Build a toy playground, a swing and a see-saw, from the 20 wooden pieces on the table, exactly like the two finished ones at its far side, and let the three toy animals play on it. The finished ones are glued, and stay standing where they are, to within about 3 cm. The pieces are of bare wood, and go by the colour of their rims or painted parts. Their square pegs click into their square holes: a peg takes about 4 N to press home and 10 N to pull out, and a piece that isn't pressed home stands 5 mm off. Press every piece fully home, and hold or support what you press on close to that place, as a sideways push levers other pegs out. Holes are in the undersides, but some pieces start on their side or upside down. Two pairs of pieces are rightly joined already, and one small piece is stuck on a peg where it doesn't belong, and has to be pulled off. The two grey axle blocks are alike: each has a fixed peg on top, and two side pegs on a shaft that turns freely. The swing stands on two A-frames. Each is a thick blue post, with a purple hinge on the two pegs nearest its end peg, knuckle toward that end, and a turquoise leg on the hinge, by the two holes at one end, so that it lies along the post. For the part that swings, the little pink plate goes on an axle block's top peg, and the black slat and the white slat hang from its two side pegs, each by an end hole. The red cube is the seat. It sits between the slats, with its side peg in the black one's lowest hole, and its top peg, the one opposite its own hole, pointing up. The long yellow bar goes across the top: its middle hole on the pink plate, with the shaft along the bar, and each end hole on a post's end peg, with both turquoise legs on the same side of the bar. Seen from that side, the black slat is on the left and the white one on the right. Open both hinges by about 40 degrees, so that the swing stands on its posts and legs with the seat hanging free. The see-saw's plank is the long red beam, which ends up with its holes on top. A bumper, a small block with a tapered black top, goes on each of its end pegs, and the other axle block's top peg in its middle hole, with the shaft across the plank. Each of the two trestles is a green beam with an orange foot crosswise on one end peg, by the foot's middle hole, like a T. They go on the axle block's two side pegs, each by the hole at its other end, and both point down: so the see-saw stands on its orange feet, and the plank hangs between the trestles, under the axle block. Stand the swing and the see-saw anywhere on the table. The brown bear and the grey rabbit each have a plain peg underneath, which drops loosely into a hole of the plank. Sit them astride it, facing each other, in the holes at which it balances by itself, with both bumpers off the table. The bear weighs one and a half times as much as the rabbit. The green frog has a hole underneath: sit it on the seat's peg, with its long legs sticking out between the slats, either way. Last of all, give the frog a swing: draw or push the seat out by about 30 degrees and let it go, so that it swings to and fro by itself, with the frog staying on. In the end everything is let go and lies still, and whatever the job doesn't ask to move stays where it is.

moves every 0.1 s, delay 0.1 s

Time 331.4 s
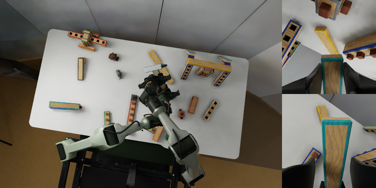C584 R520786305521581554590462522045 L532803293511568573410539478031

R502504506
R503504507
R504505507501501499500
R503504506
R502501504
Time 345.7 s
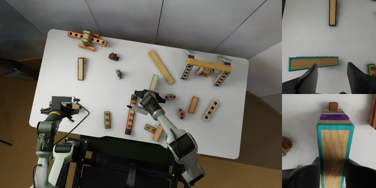C584 R512807282506597524404499529031 L409770269498589545600503499046

R504514495497500499490
R504514494497500498490
R503507498498500499490
R501500501500500500490
hold
R501502500
R501503500
R501503500
R501503500
R501503500
R501502500
R501502500
R501502500
R501502500
R501502500
R501502500
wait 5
R502505499499500500490
R503509497498500499490
R503512495497501499490
R504515494496501498490
R504513494496501498490
R504512494497500498490
R504511494497500498490
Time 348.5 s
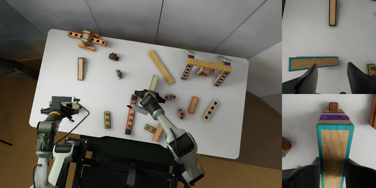C584 R512808283507597524404499530031 L409770269498589545600503499046

R504511494497501499490
R504511494497500499490
R504511494497500498490
R504511494497500498490
R503511494497501499490
R504511494497501499490
R504511495497500498490
R502504498499500499490
R500497501500500500490
R500498501
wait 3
R499496499506500498490
R497494498513500497490
R497493496518500495490
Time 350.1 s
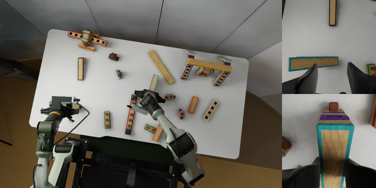C584 R512807283508596526404500530031 L409770269498589545600503499046

R498492495520500494490
R498492495521500494490
R498492494521500494490
R498492494521500494490
R498492494521500494490
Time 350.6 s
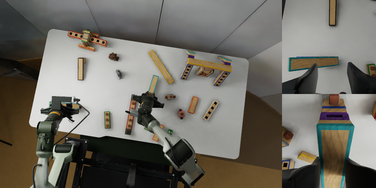C584 R512804282516584551404500530031 L409770269498589545600503499046

R497493494521500495490
R498493493521500494490
R498493493521500494490
R498493493521500494490
R498495494515500496490
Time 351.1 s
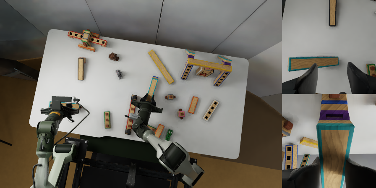C584 R512802280522565573404500529031 L409770269498589545600503499046

R498497496508499498490
R498498497503499500490
R498499498
R499499497
R499499497
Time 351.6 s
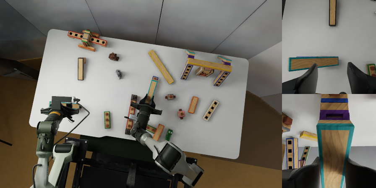C584 R511801279524557578404500529031 L409770269498589545600503499046

R499499498
R499499498
hold
hold
R500499499500500500518
R500499499500500500518
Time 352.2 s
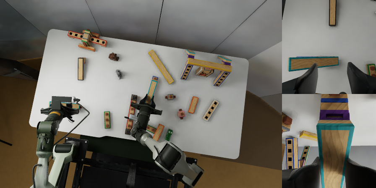C584 R511801279523557579404500529032 L409770269498589545600503499046

R500499499500500500515
R498497501
R498497502
R498497502
R499497502
R499497502
R499497502
R498485497501501502500
R498473493501502503500
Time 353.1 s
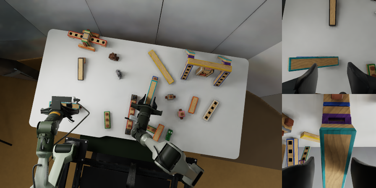C584 R512802278524557578404500529047 L409770269498589545600503499046

R504467494501507508500
R511466499501511513500
R517473503501515516500
R519479506501516518500
R520485508501517519500
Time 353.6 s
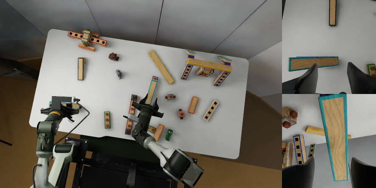C584 R514790278525560576411485542047 L409770269498589545600503499046

R520488508501517520500
R519489507501517520500
R518490506501517520500
R517491506501517520500
R517491506501517520500
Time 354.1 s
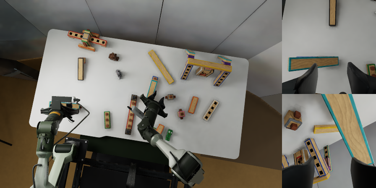C584 R522786280527566570430464561047 L409770269498589545600503499046

R517492506501517520500
R517492506501517520500
R516493506501518520500
R516494506502518520500
R515495505502518520500
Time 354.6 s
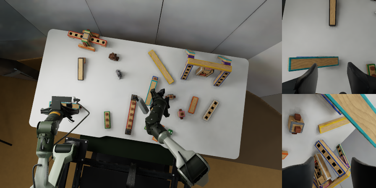C584 R529784282527571565455450574047 L409770269498589545600503499046

R515495505502518520500
R515496504502518520500
R515496504502518520500
R515497504502518520500
R514497504503518519500
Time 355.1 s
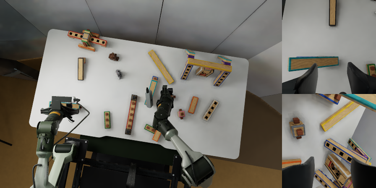C584 R536784282525577559488442581047 L409770269498589545600503499046

R514498504503518519500
R514499504503519519500
R515500503502519519500
R515501502502519518500
R515501502502519518500
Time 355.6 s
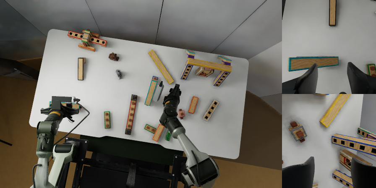C584 R543785283523581554523442578047 L409770269498589545600503499046

R515502501503520518500
R515504500503520518500
R515505499502520517500
R516507498501520517500
R517508497501520516500
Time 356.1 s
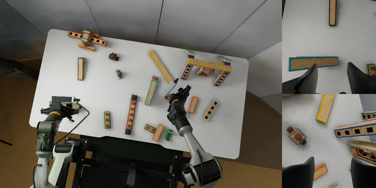C584 R549786283519585549556449566047 L409770269498589545600503499046

R517509496502521516500
R517509495502521516500
R516510495502521516500
R516510495501521515500
R516511494501522515500
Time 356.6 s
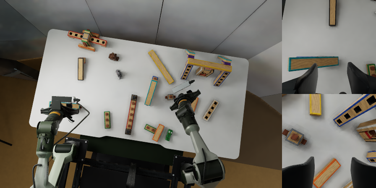C584 R557791281516588544583464543047 L409770269498589545600503499046

R517513493501522514500
R517515492500522514500
R517517492500522514500
R516519491499522513500
R516521489499523513500
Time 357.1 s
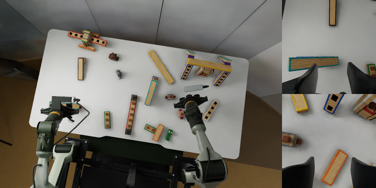C584 R563795278513591540596478517047 L409770269498589545600503499046

R516523488498523512500
R516524487498523512500
R515526485497522511500
R514525485497520510500
R511521488498516508500
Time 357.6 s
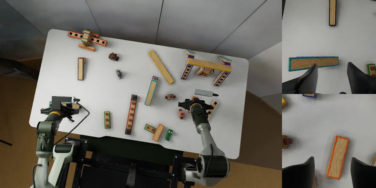C584 R570803272511594533599493487047 L409770269498589545600503499046

R508519491498512505500
R505517494498508504500
R504516495499506503500
R503514495499504502500
R503513496499504502500
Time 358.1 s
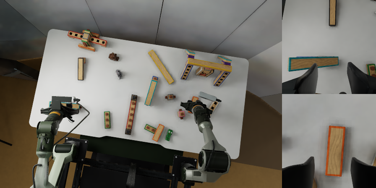C584 R572810269509596528596499473047 L409770269498589545600503499046

R503512496499504502500
R503512496499504501500
R503512496499504501500
R502510496499503501500
R502506497
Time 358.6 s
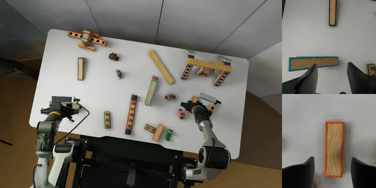C584 R573813268509596526595500467047 L409770269498589545600503499046

R502504498
R502503498
R502503498
R501504498
R501503498
R501502499
hold
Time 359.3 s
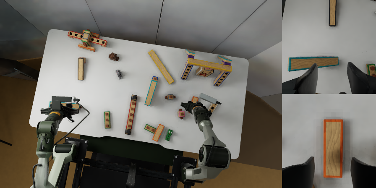C584 R573814268509596526594500466047 L409770269498589545600503499046

hold
hold
hold
R500506502
R501511503
R501513504
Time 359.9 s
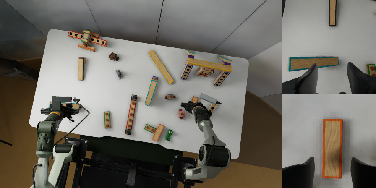C584 R573816268509596525595499468047 L409770269498589545600503499046

R501508504
R501506505
R501505505
R501506506
R501506507
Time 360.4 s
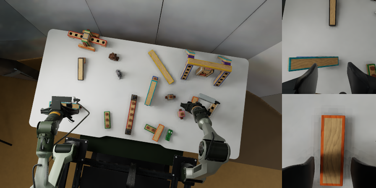C584 R573820268509597524595499469047 L409770269498589545600503499046

R501506507502500500500
R501504507
R501501507
R501499505
R501498505
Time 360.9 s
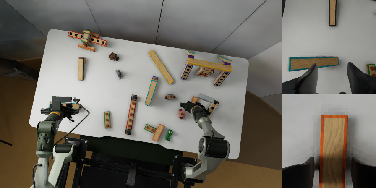C584 R574823268509596525595499470047 L409770269498589545600503499046

R501498505
R501498505
R501498504
R501499502
hold
hold
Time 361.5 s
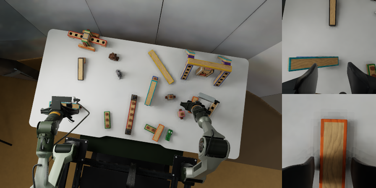C584 R574822269509596526595500469047 L409770269498589545600503499046

hold
R500500500500500500460
R500500500500500500460
R500500500500500500466
R500500500500500500469
R500500500500500500469
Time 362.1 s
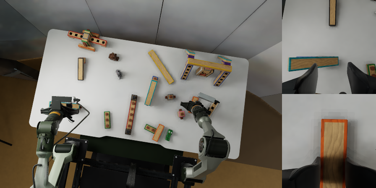C584 R574822269509596526595500469031 L409770269498589545600503499046

R500500500500500500469
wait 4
R500486503
R500473505502500500490
R497456517507497499490
R493446529512495498490
R486442538514491497490
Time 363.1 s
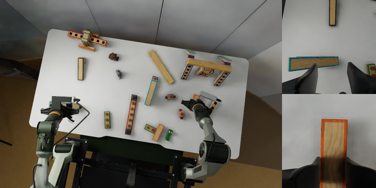C584 R574812275509594532595501470031 L409770269498589545600503499046

R479441542515488496490
R472443540513486496490
R467445538512485496490
R460447535511483496490
R456448533510482496490
